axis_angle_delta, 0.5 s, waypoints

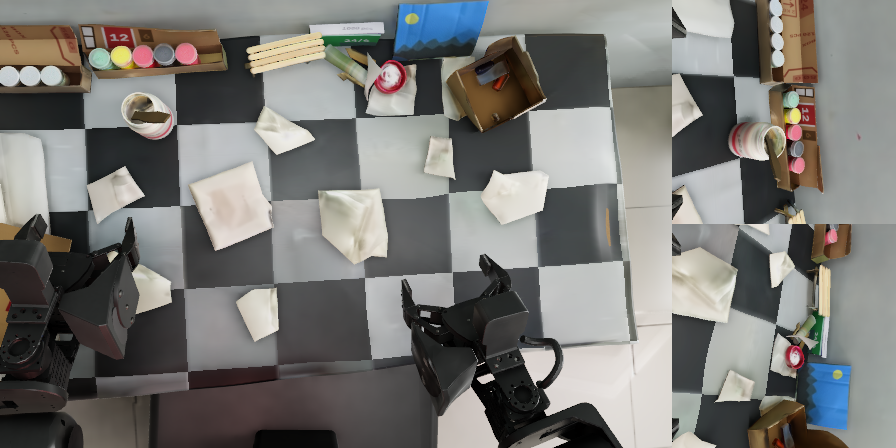R 243 -214 143, 78 17 -61, 19 -98 -3, 105. L 354 243 140, 79 -9 -60, -14 -99 -2, 105. Camera 301 -29 872, 1 -7 -100, -10 -99 7

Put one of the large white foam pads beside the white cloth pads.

left position: -1.2 0.2 -1.3; rotation: 0.06 0.65 0.76 9.5
